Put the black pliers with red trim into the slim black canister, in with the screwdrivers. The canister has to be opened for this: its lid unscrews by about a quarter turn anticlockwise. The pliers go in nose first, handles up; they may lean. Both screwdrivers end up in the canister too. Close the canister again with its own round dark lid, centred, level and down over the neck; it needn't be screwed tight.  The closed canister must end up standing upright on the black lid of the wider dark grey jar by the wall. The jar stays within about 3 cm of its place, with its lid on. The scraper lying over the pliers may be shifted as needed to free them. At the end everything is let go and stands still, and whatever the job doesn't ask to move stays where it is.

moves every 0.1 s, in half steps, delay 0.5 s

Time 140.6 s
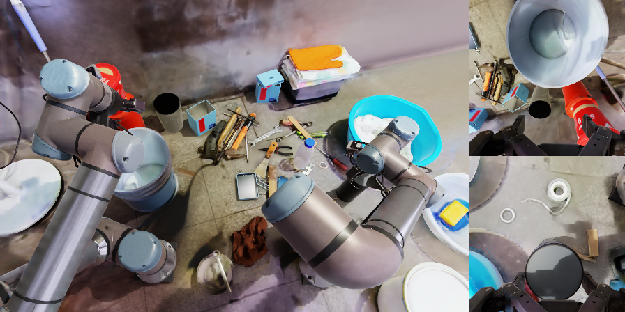C561 R627729356500600500409500459087 L420662381500587549400500500088

R500496498500500500460
R500496500500500500460
hold
R498492500500500500460
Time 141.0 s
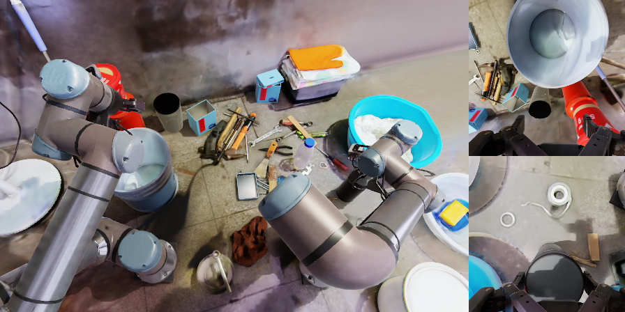C561 R628730355500600500409500459087 L420662381500587549400500500088

R500492502500500498460
R500494502500500498460
R502494502
R502496502
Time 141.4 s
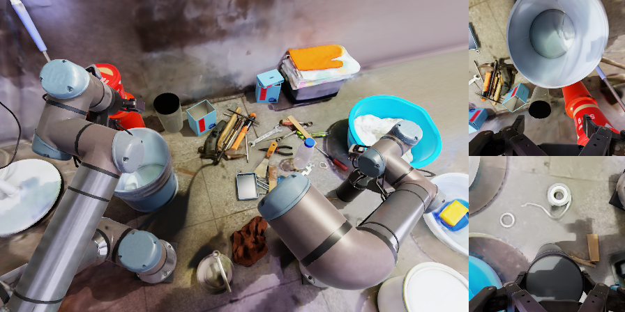C561 R627730354499600500409499459083 L420662381500587549400500500088

R502496502
hold
hold
hold
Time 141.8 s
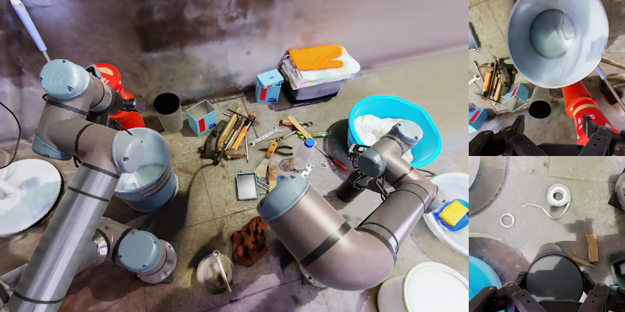C561 R627729354500600500409500459083 L420662381500587549400500500088

hold
R502488502
R502478502
R502438500
R500402500
R500356500
R498322498
R491298503 L509498507502502500500
R485286506 L520498515504506499500
R462288524 L548496540509514497500
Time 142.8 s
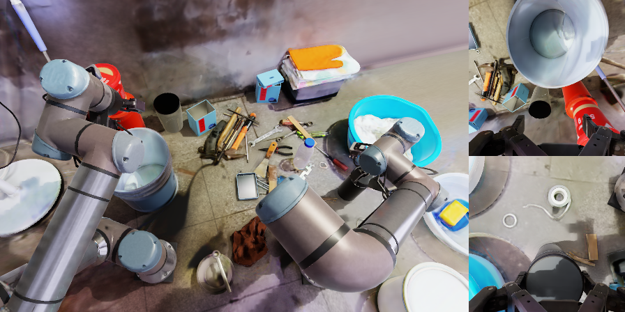C561 R628725355501600500409500459083 L420662381500587549400500500088

R439294541 L573496562513522496500
R407322566 L607494590517532495500
R381346587 L633492610521540493500
R358382607 L651492625523546494500
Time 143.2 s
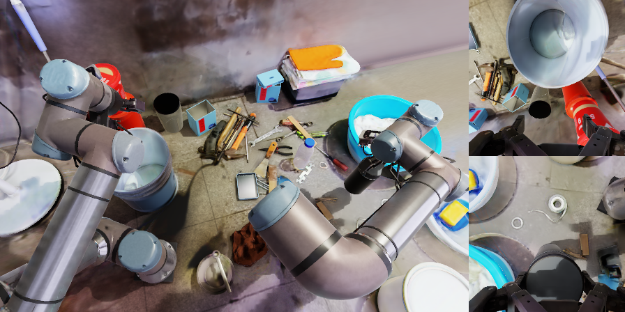C561 R628702355501600500409500459083 L420661381500587549400500500088

R342410619 L661490633526548492500
R330436627 L669492636528550492500
R323454632 L673492636528552490500
R319468636 L680494631532554487500
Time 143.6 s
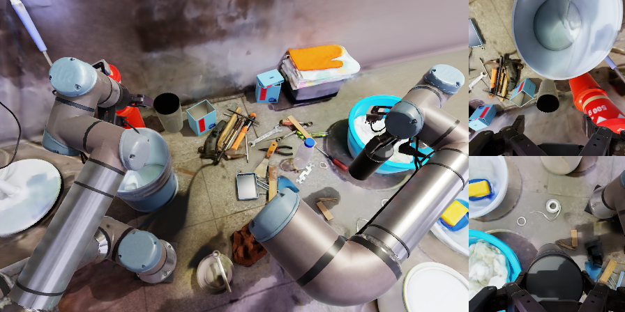C561 R622681360501600500409501459083 L428661388505585553400501508088

R317474637 L685500624533558483500
R315478637 L693512609538562478500
R315480637 L698520596541566474500
R315482637 L704536570544570466500
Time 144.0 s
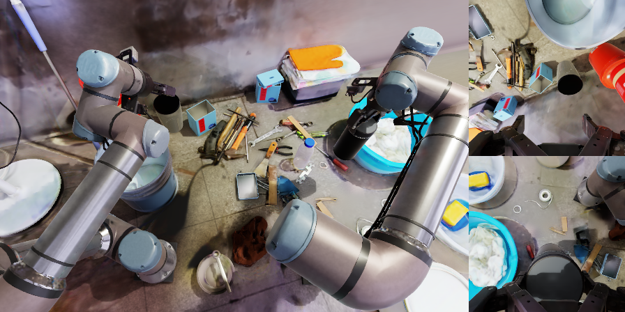C561 R604668374501600500409501459083 L446660404519579559404502527088

R315482637 L705552548545574460500
R314482639 L699560525546574455500
R314482639 L689566507544574452500
R321484634 L662562497539566458500
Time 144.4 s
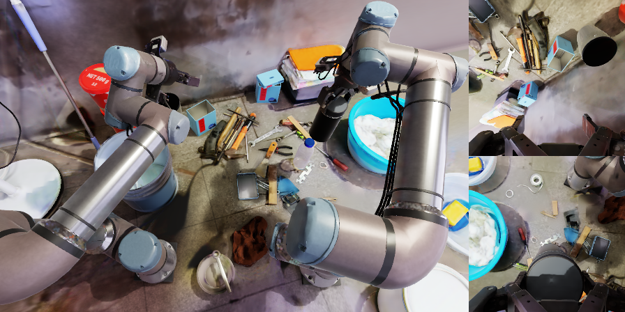C561 R580664392501600500409501459083 L471660421541566562415504552088

R328486629 L639558491534558463500
R349488612 L603546490527544472500
R369492597 L576534492520532479500
R399494573 L550520494512520486500
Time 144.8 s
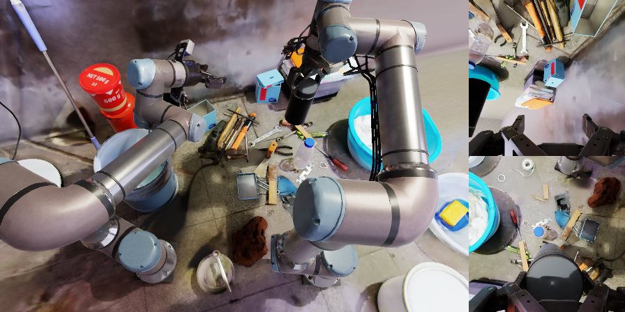C561 R558661409501600500409501459083 L496666427569546556436505576088

R422498557 L531512495507512491500
R450500537 L517506497505506495500
R468502521 L509502497
R484502512 L506502499
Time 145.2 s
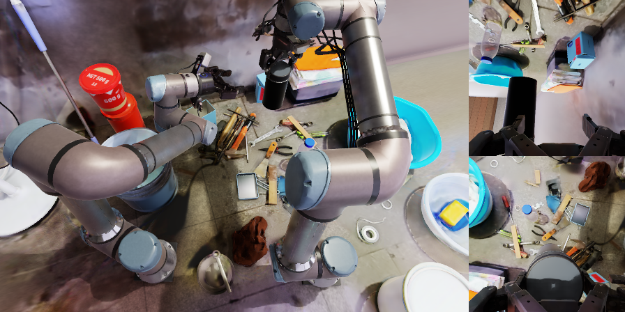C561 R541659423501600500409501459083 L511672426585529544453502588088

R491504505
R498504502
hold
hold
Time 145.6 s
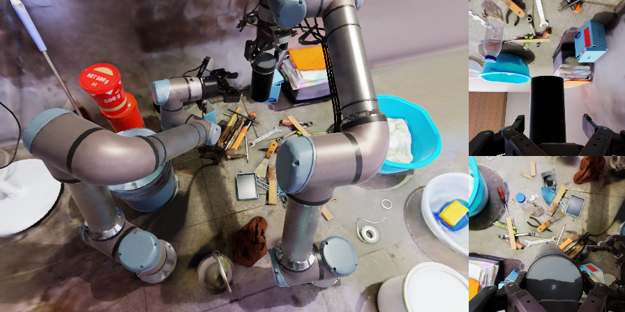C561 R530658431501600500409501459083 L515674426589523540459500591088

hold
hold
hold
hold
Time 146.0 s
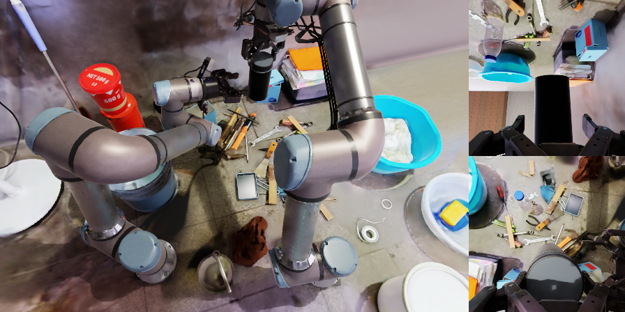C561 R528658432500600500409500459083 L516674426589522540459500591088

R500496500
R500496500
hold
hold
hold
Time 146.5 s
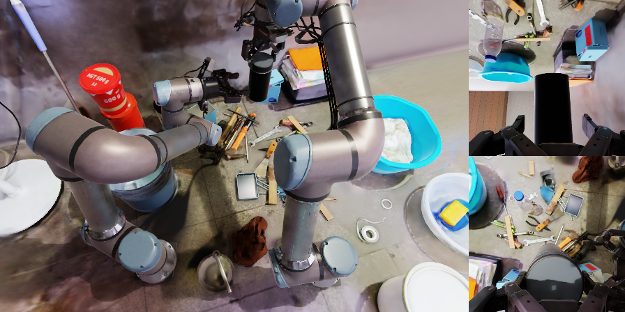C561 R529659432500600499409500459083 L516674426589522540459500591088

L507500505
L519502509
L541508521
L564516528
L572518533
L574518534
L568518531
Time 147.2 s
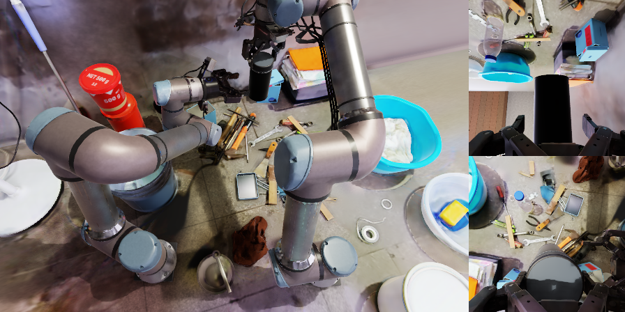C561 R529658432500600500409500459083 L516674426589522540459500591088

L564516528
L553516522
L546514519
L532510513
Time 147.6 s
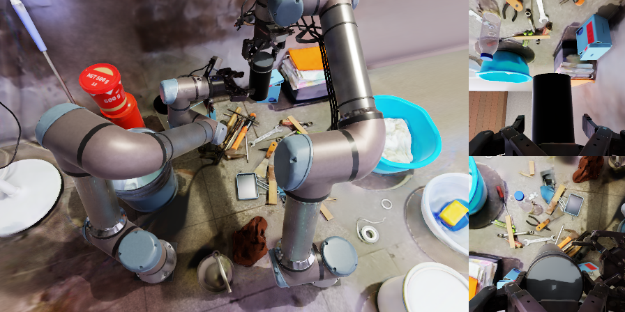C561 R529658431500600500409500459083 L523675429589522540459500591088

L521508507
L514504504500500500460
L508504501500500500460
L504502501500500500460
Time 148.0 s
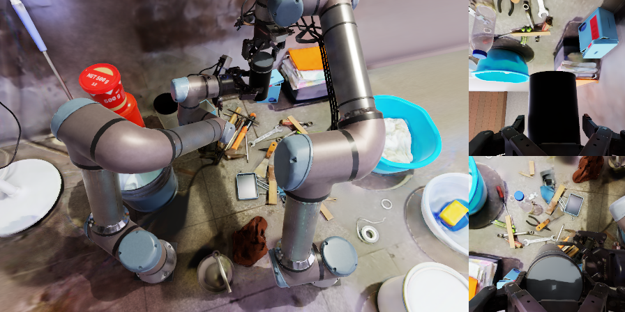C561 R529658431500600500409500459083 L530677433589522540459500591088

hold
L502502500500500500460
L502502500498502500460
L500502500498500500460
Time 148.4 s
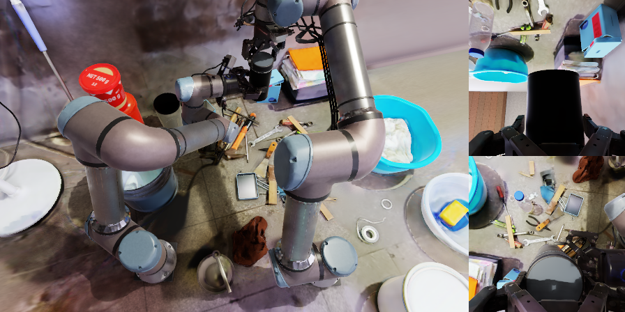C561 R529659432500600500409500459083 L532677433589522540459500591088

R498500500500490500490 L500502500498500500460
R498500500500480500490
R498500500500452502490
R498500500500430502490
